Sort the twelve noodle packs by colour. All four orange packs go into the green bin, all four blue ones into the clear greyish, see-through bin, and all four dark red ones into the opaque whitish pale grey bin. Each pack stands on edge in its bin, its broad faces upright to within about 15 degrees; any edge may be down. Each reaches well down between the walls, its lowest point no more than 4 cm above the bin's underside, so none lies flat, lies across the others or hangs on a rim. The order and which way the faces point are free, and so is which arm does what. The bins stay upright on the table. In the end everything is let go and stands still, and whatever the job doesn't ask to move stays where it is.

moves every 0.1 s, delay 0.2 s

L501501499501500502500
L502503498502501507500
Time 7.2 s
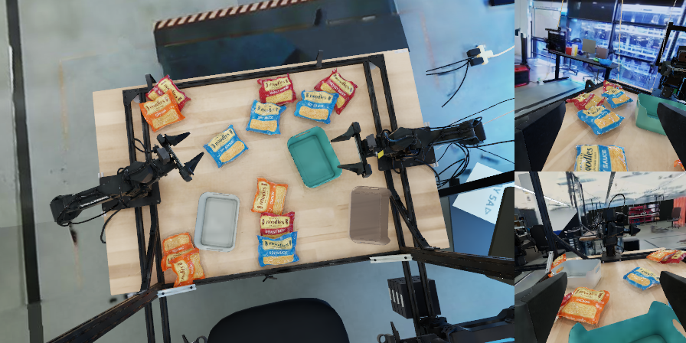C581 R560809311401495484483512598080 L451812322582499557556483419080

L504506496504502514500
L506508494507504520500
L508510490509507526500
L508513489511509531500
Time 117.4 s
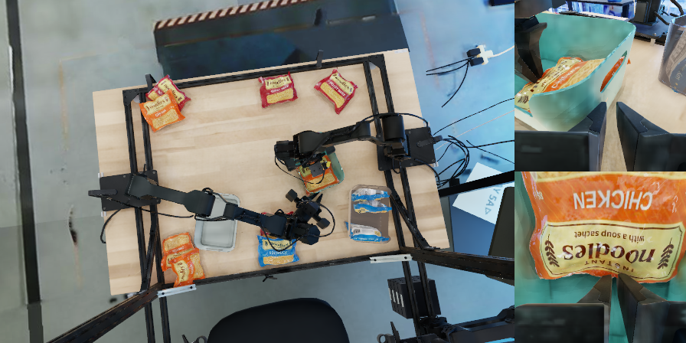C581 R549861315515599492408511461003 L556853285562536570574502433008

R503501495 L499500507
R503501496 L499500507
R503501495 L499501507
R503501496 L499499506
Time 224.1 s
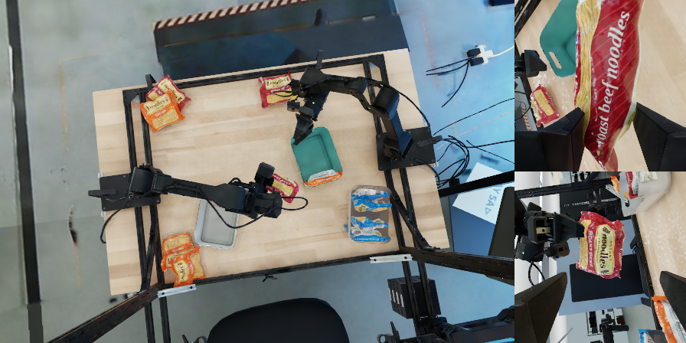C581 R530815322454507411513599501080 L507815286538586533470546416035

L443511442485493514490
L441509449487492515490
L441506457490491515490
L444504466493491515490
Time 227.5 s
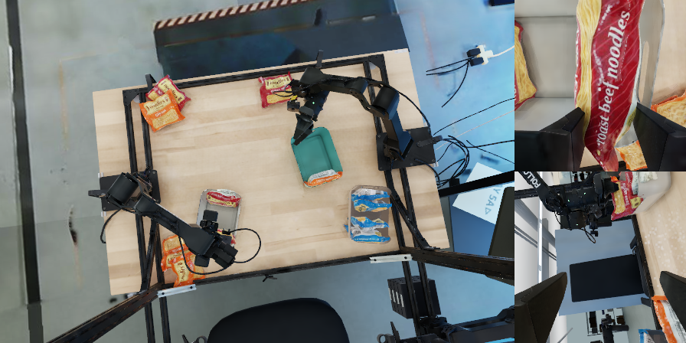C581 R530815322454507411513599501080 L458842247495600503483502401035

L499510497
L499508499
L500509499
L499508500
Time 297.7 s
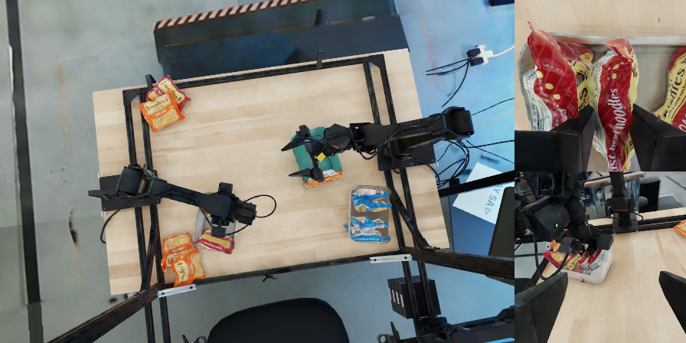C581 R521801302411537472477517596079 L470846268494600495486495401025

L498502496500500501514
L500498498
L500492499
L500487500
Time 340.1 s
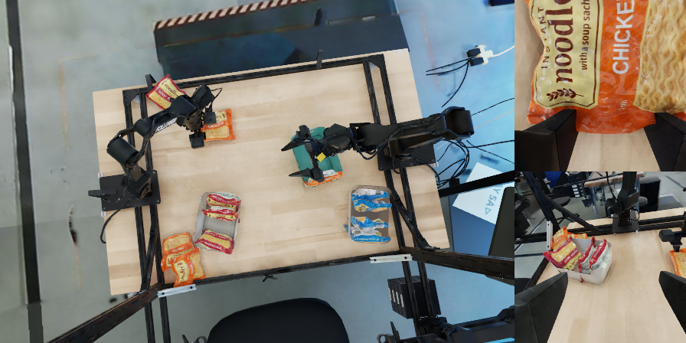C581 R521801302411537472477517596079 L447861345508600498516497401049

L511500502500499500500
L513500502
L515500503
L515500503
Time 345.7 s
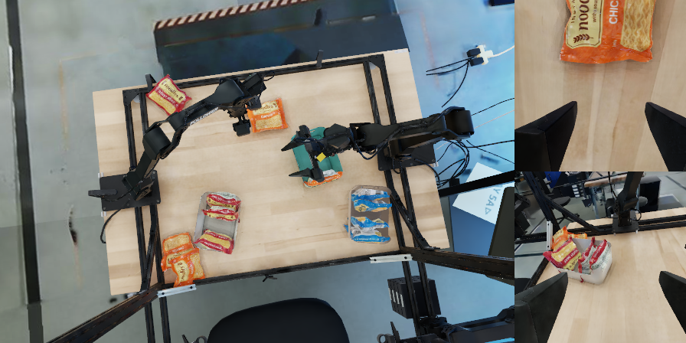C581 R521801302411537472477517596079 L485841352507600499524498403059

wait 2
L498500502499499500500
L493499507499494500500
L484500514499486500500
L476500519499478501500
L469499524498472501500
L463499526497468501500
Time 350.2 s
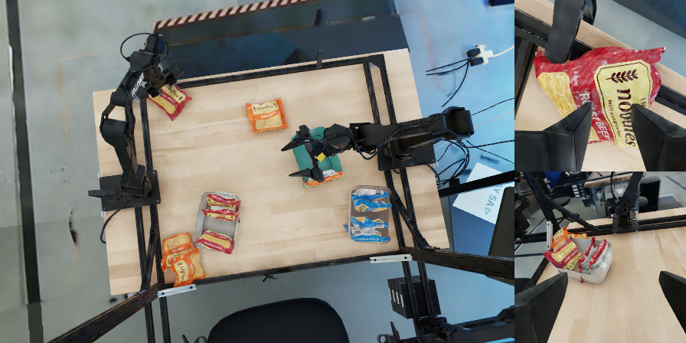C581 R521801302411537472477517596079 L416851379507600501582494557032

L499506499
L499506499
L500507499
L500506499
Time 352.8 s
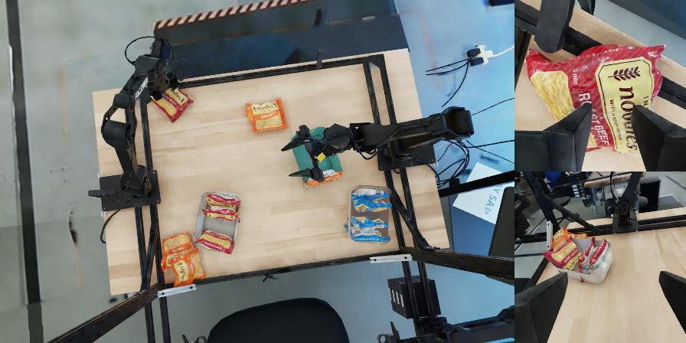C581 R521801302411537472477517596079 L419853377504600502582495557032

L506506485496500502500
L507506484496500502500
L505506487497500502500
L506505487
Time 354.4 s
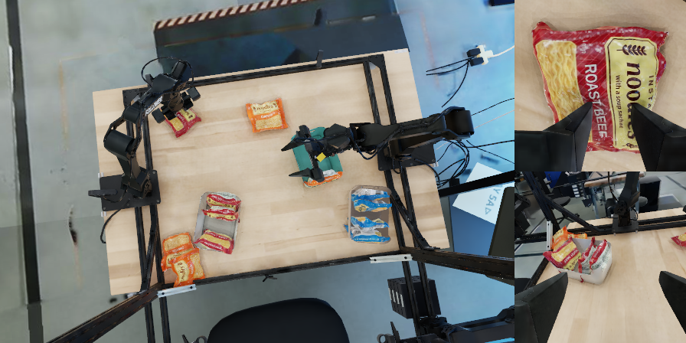C581 R521801302411537472477517596079 L429856359499600497583502556032

L506500491
L504497493
L501493497
L499489500500500499515
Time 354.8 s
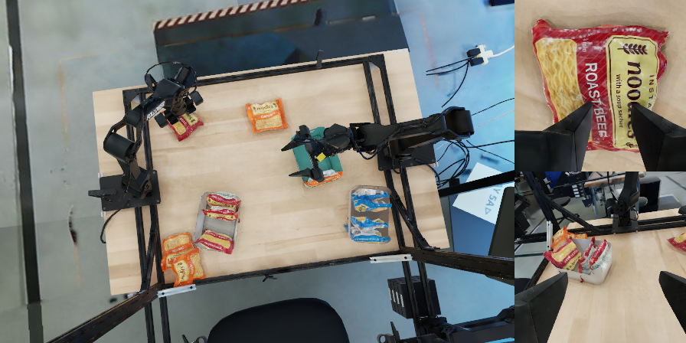C581 R521801302411537472477517596079 L432856355499600497583502556032

L499486500500500500515
L500485501500500500509
L500486500
L500486500500500500534
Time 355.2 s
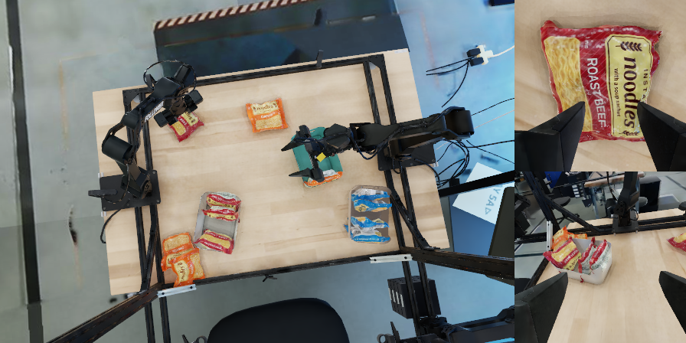C581 R521801302411537472477517596079 L432851355500600497582502557045

L499485500500500500534
L500484500500500500523
L500485500500500500505
L500485500
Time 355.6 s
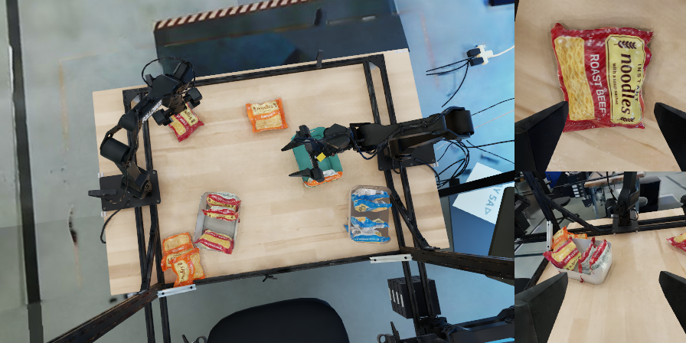C581 R521801302411537472477517596079 L432845355500600497582502557077

L500488500
L500493500
L499498500
L499500500
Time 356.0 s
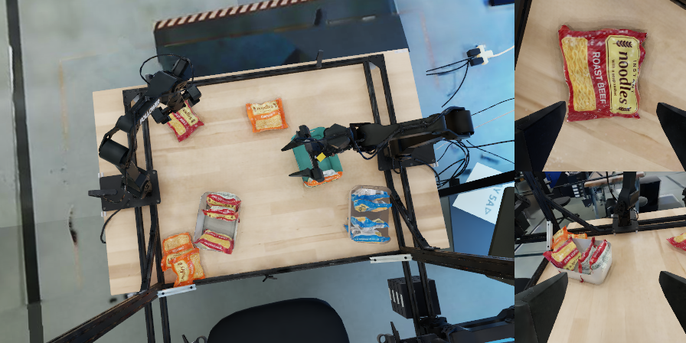C581 R521801302411537472477517596079 L432840355500600497582502557079

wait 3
L499500500501500498500
L496499498503498492500
L491499496507497485500
L488499495511496480500
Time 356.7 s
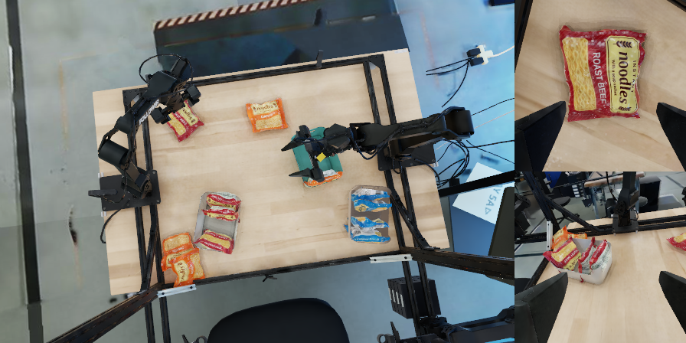C581 R521801302411537472477517596079 L431840355502600498582500557079

L487499494514497478500
L488498493516498478500
L490499492516499481500
L493499493515499486500
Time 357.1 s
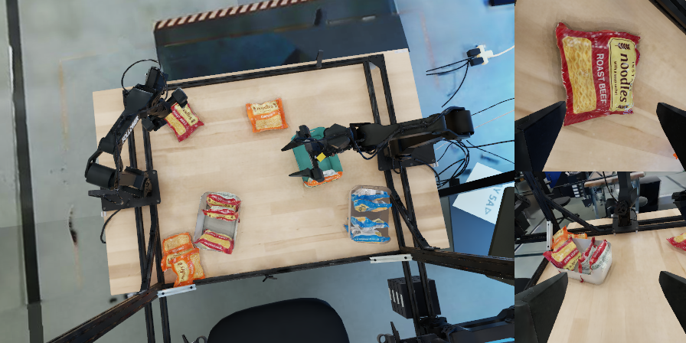C581 R521801302411537472477517596079 L427840353528595514575469559079

L496500495510500491500
L499499498504500496500
hold
hold
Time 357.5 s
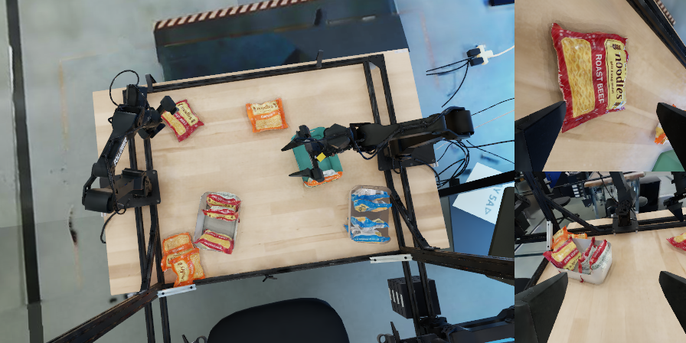C581 R521801302411537472477517596079 L424840350544585530567447553079

hold
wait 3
L499506501
L498513500
L498515500
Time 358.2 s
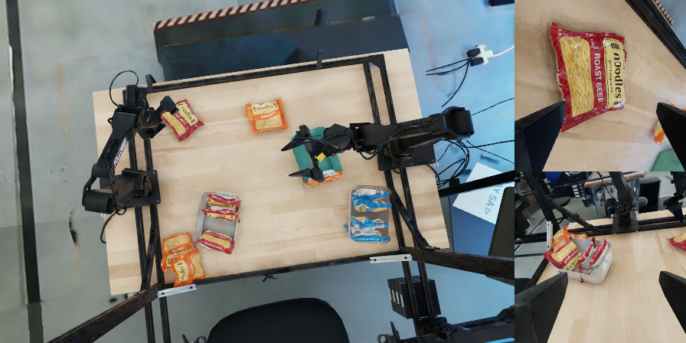C581 R521801302411537472477517596079 L424840350544585530566447553079

L498515500
L498514500
L498511500
L499511500
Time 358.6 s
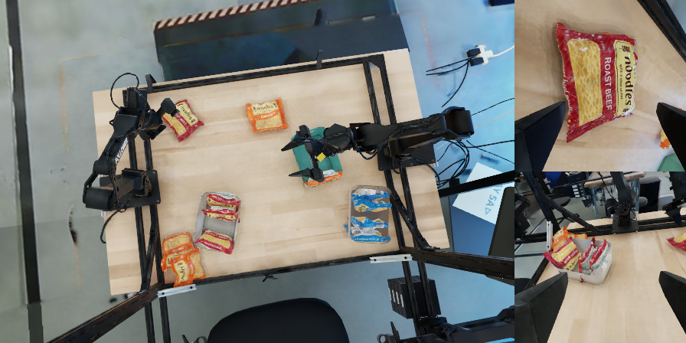C581 R521801302411537472477517596079 L423845350544585530566447553079

L499511500
L499510500
L499509500
L499508500500499500500
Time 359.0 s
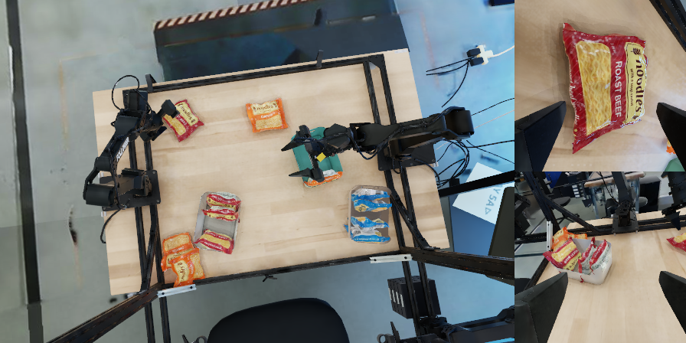C581 R521801302411537472477517596079 L423849350544585530566447553079

L499507500
L499507500
L499507500
L499506500
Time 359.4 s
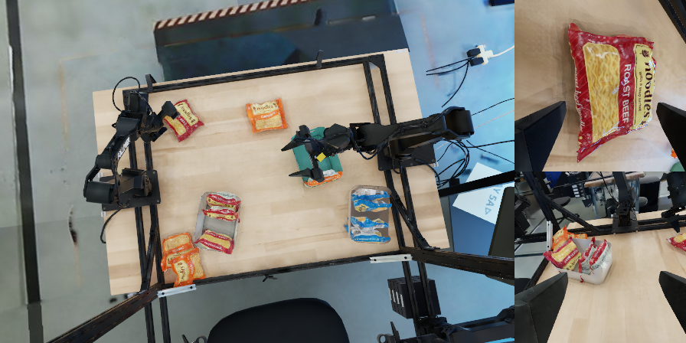C581 R521801302411537472477517596079 L423852350544584531566446553079

L499506499
L499505500
L499505500
L500505500
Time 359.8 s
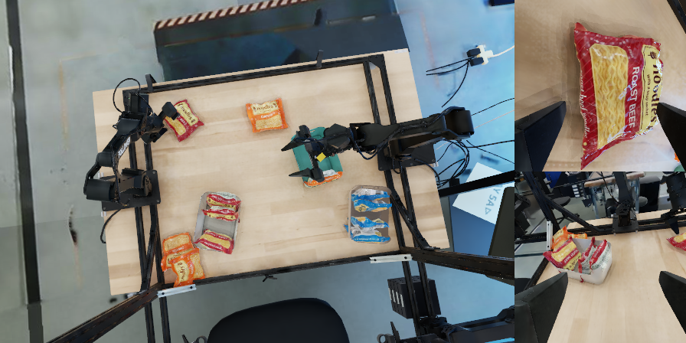C581 R521801302411537472477517596079 L422855350544584531566447553079

L500505499
L500504500
L500505500
L500505500
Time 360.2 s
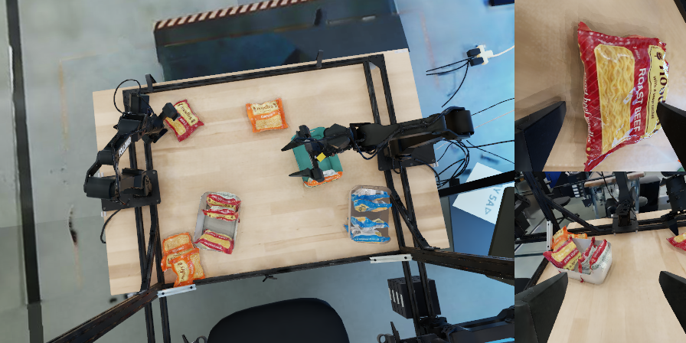C581 R521801302411537472477517596079 L422856350544584531566447553079

L500505500
L499506498
L500505498
L499505497
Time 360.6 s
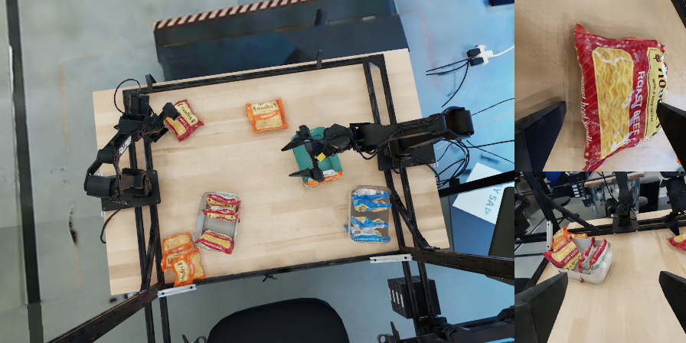C581 R521801302411537472477517596079 L423857351545583532565445552079

L499504497
L499504497
L499503498
L499504496
L499504497
L499504497
L499504497
L499504497
L499504497
L499504497
L499504497
L499498497
L499492497
L502493500
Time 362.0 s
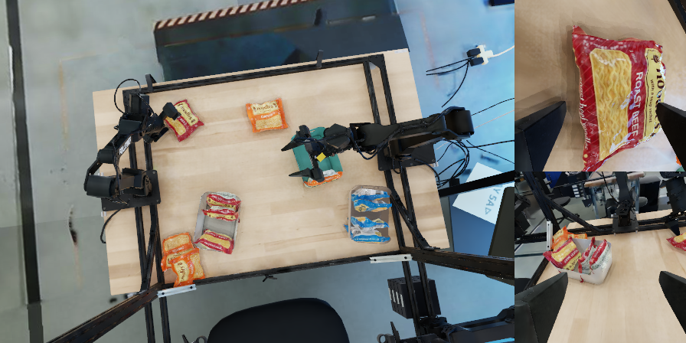C581 R521801302411537472477517596079 L423857351545583533565444552079

L506494505
L510498507
L511501509
L508501508
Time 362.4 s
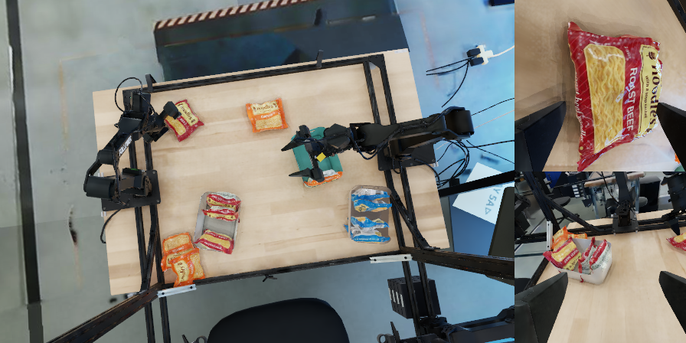C581 R521801302411537472477517596079 L424855351544584531566446553079

L506504506495500507500
L507507506490500513500
L508509506488500516500
L507509506488500516500
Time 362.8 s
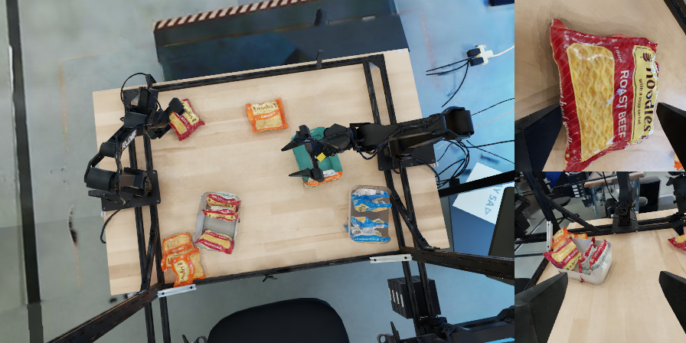C581 R521801302411537472477517596079 L427856354539588527569453555079

L507509506488500516500
L507508507488500516500
L507506506493500510500
L506505504497500505500
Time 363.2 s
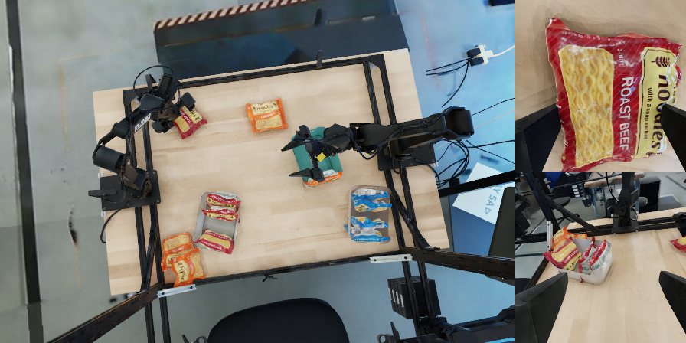C581 R521801302411537472477517596079 L431859357519598511577478560079

L505503503503500495493
L506500503508500488493
L505498504511500485489
L505496504512500485491
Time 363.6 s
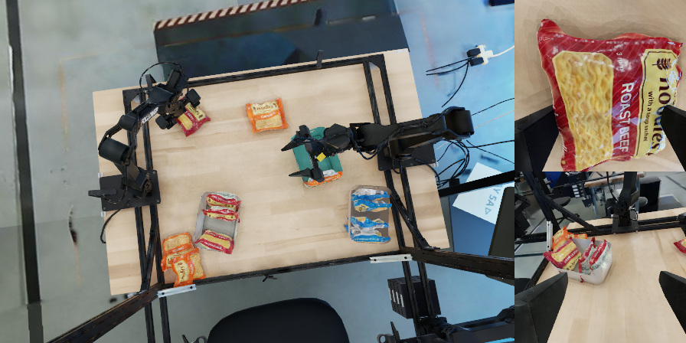C581 R521801302411537472477517596079 L433859359517598511577479561078

L505496503512500484482
L505496502511500484485
L504497502511500485479
L504497503512500485485
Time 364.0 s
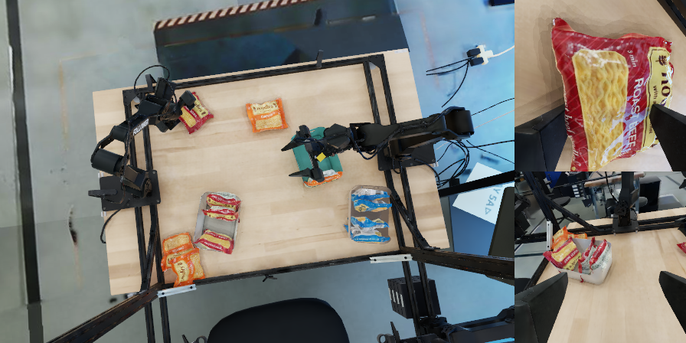C581 R521801302411537472477517596079 L435859360538589526569454556061

L503497502510500487478
L503496502509500489484
L502496501504500494474
L502496501501500498479
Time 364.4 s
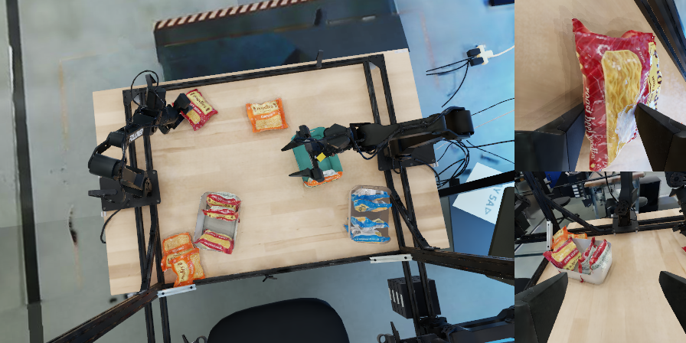C581 R521801302411537472477517596079 L437858361554575539558434547037

L502493502500500500472
L501494501500500500473
L501492501501500500473
L500491501501500500474
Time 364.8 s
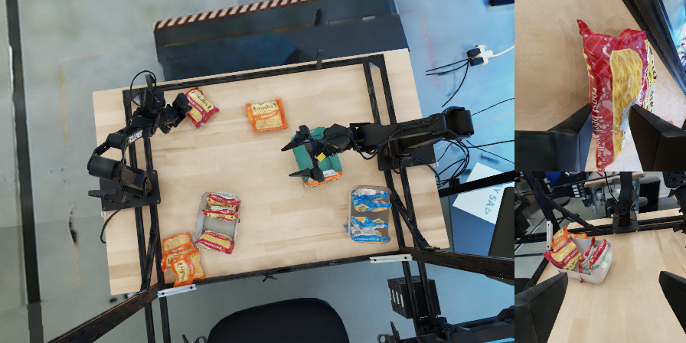C581 R521801302411537472477517596079 L437856362556572541556431546028

L500488500
L500485500
L500484501
L500485500
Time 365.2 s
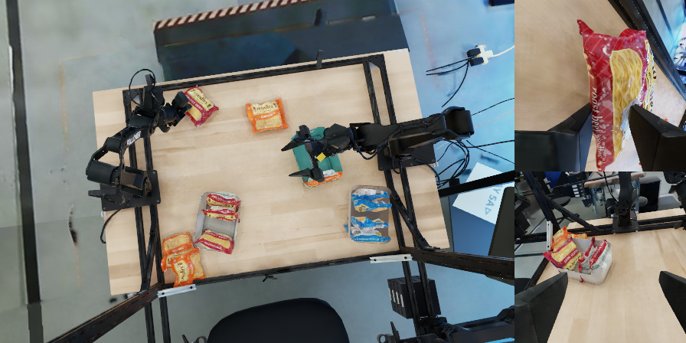C581 R521801302411537472477517596079 L437852362556572541556430546028

L500487501
L500488500
L501486500
L500485500
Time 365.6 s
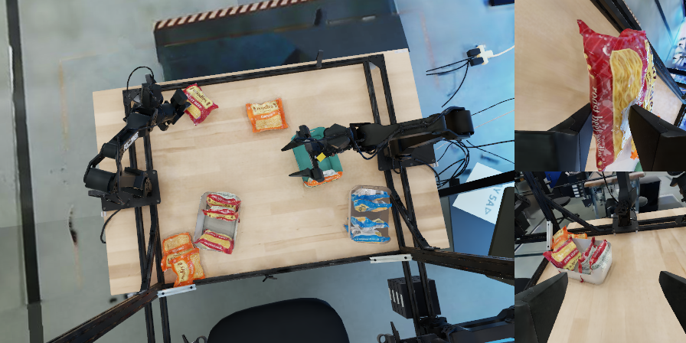C581 R521801302411537472477517596079 L437846362556572541555431546027

L500484501
L500485500
L500484501
L500489501
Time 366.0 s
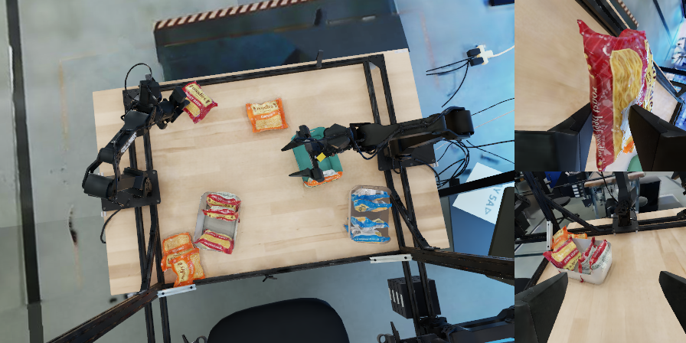C581 R521801302411537472477517596079 L438840362556572541556430546027

L500488501
L500488499
L500485500
L500484500
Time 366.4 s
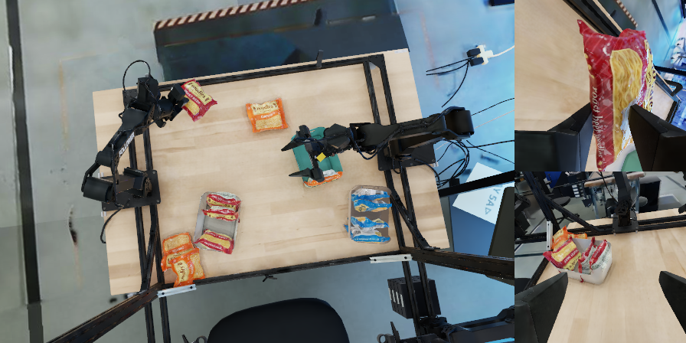C581 R521801302411537472477517596079 L438836363556572541555431546027

L500484500
L501485500
L500489500
L500488500
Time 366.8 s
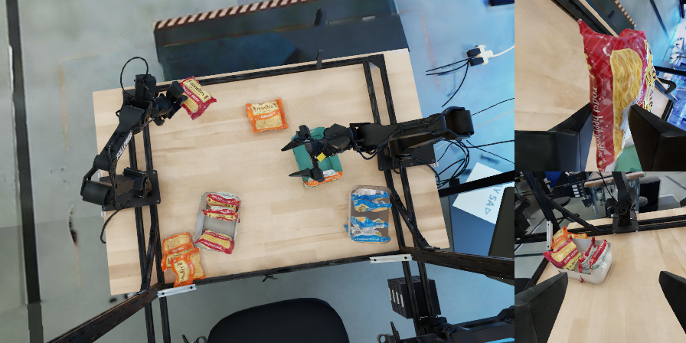C581 R521801302411537472477517596079 L438830363556572541555431546027

L500487500
L500484500
L500484500
L500484501
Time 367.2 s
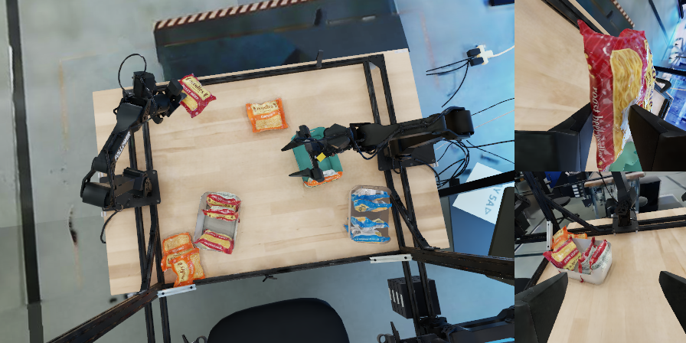C581 R521801302411537472477517596079 L438825363556572541555430546027

L500485500
L500488500
L500495500
hold
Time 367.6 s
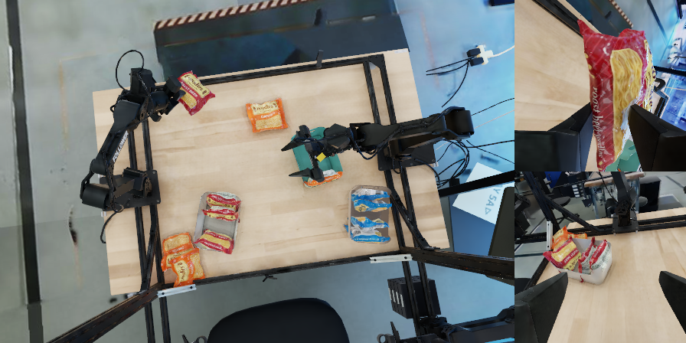C581 R521801302411537472477517596079 L438819363556572541555430546027

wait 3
L502499499500501501490
L509498496500504503490
L517497491500509505490
L526496485501514507490
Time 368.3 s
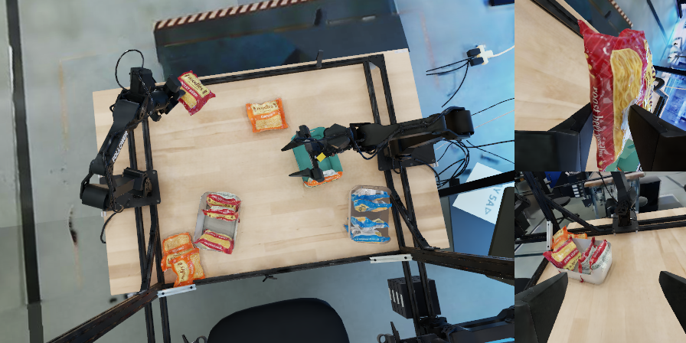C581 R521801302411537472477517596079 L438818363556572540556431545027

L532494478501517508490
L537492471502521510490
L539491465503524512490
L540490458504527513490
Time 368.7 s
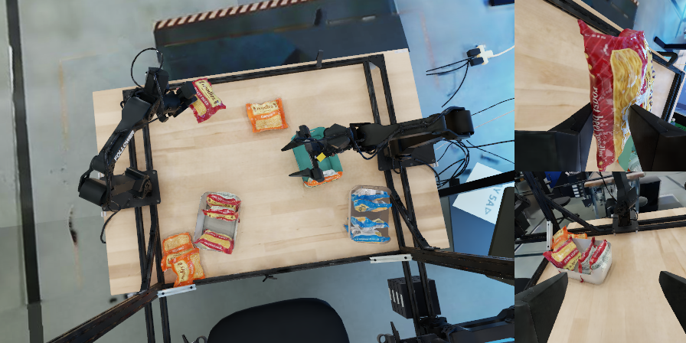C581 R521801302411537472477517596079 L449816356556577530571437531027

L538488452505529513490
L536488446506532513490
L531488442508533514490
L525487440509533513490
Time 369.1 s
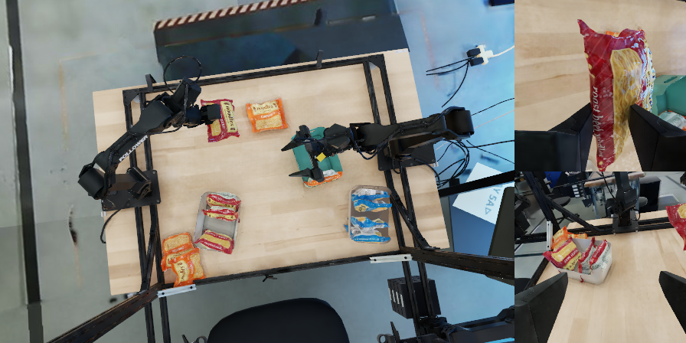C581 R521801302411537472477517596079 L465811338550586513587450496027

L518486440509532512490
L512486441509532511490
L507487444510531510490
L502488449510529509490
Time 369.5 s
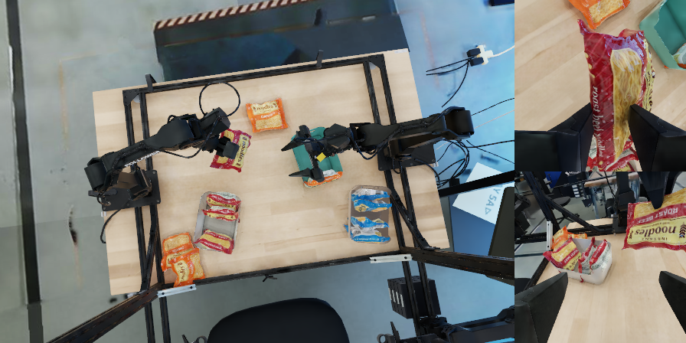C581 R521801302411537472477517596079 L474806314538593502581468451027

L499488454509526508490
L496490461508523506490
L495492469507519504490
L496494478506514503490
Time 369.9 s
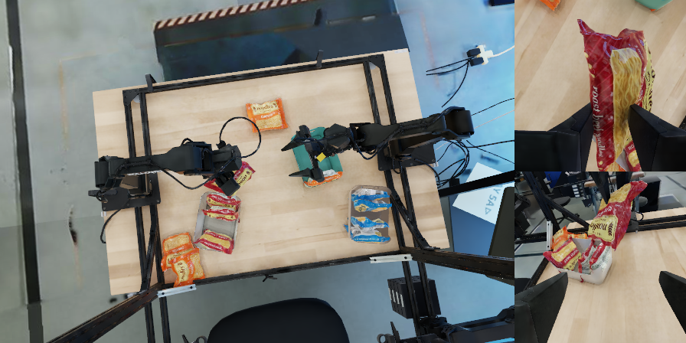C581 R521801302411537472477517596079 L475801294527596501558484420027

L498496487503508502490
L499498496501503501490
hold
hold
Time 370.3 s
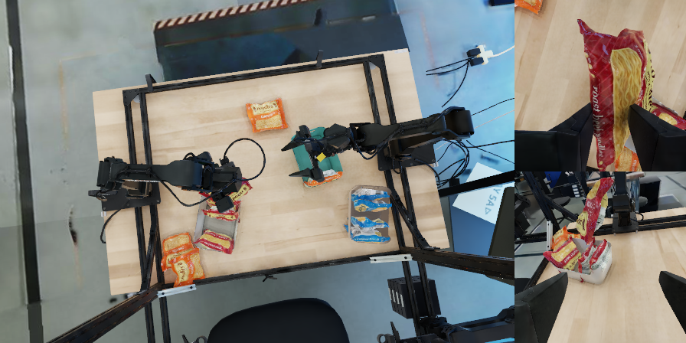C581 R521801302411537472477517596079 L474798287524597503544492410027

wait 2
L499504494502503502490
L496515478506513506490
L491526460510525511490
L485533450514533514490
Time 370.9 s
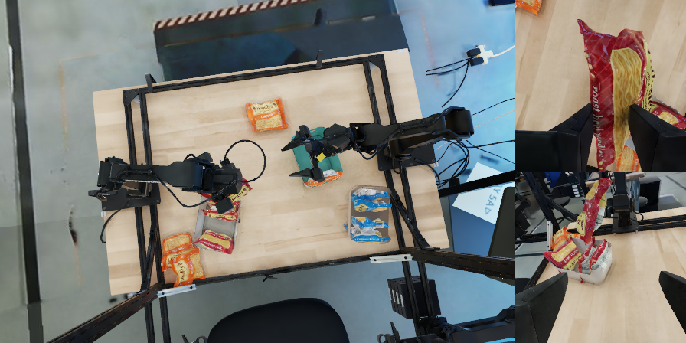C581 R521801302411537472477517596079 L474799285522597504540494409026

L480533450515535513490
L480528458514531510490
L485517474510521506490
L494507490505509503490
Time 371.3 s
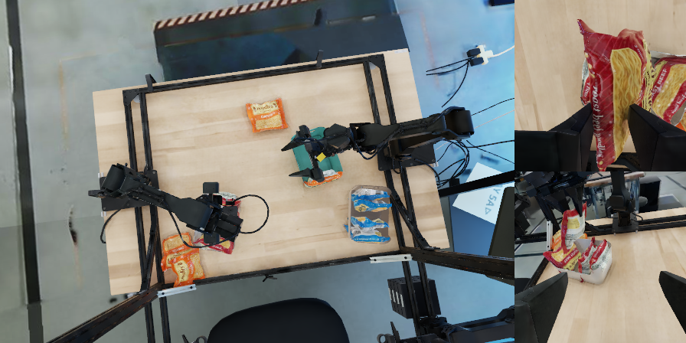C581 R521801302411537472477517596079 L468811266509599515496515401026

L498501498
hold
hold
hold
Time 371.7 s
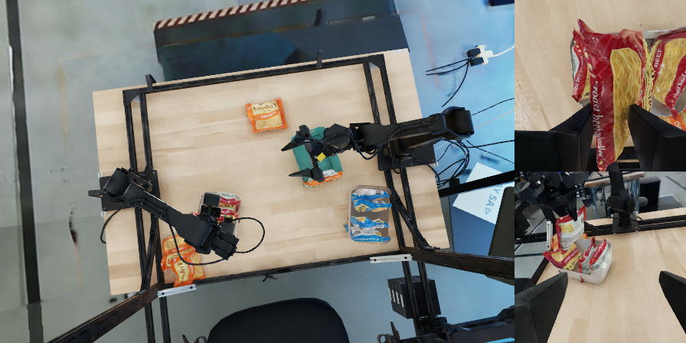C581 R521801302411537472477517596079 L465814262507598520482521404026

hold
L502505497502501500490
L504510494505502501490
L504511493506502502490
L503512496505501502490
L501513498504501501490
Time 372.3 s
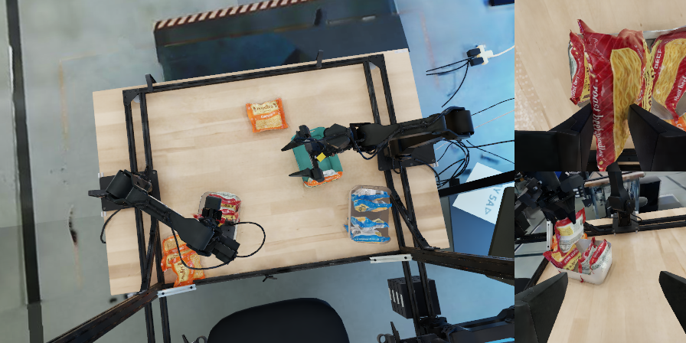C581 R521801302411537472477517596079 L466817260506597524480525405026

L501515499504501501490
L501512498503501501490
L500513499504501501490
L501514498504501501490
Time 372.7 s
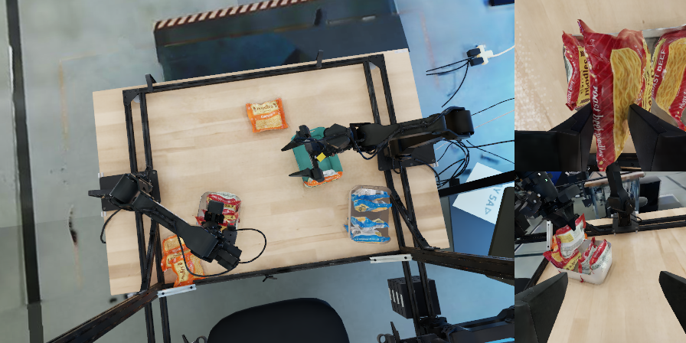C581 R521801302411537472477517596079 L466822259505595529478530407026

L501515497505501502490
L501512499504501502490
L501511498504501502490
L502512496506501503490
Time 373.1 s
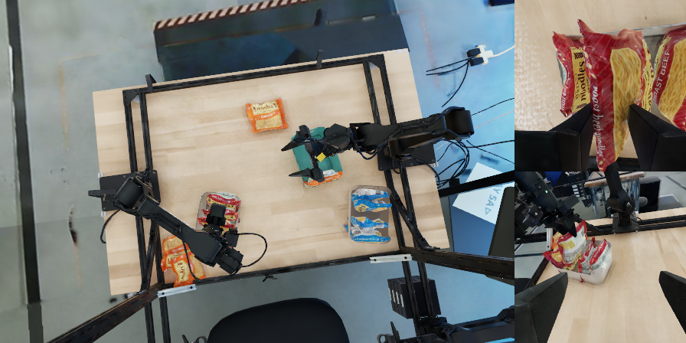C581 R521801302411537472477517596079 L467827259504594535476535409026

L502514495506501503490
L502509497504501502490
L501509497504500502490
L501512497505500503490
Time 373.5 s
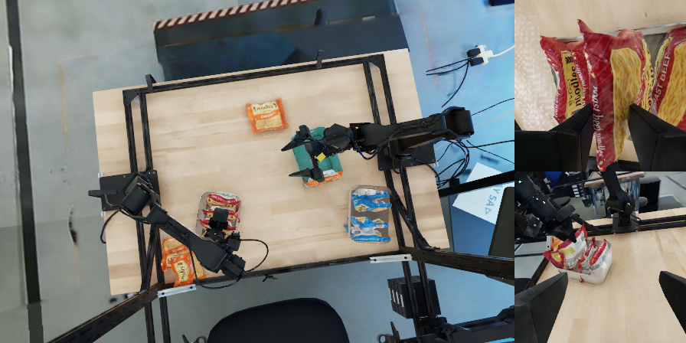C581 R521801302411537472477517596079 L468832257501591541473540412026

L501511497505500502490
L501511497504500502490
L501512497504500502490
L500509498503501502490
